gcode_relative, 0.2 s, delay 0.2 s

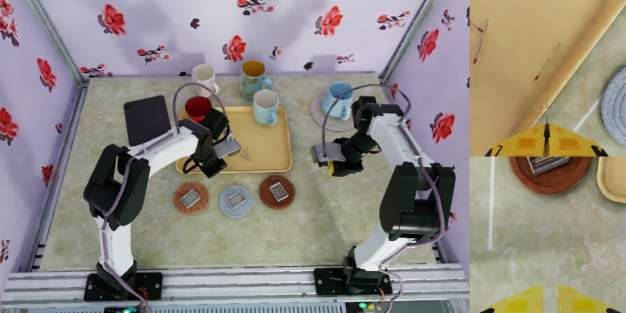R 283 -270 119, -4 32 -95, 99 11 -1, 9. L 328 66 53, 12 -18 -98, -82 -57 0, 1. Camera -158 16 955, 51 -1 -86, -2 -100 0

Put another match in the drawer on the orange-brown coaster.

T1 G91 G1 X0.0 Y0.0 Z0.0 A0.0 B0.0 C0.0 S9.2
T2 G91 G1 X-17.7 Y16.5 Z1.1 A-1.3 B-1.3 C1.5 S0.0
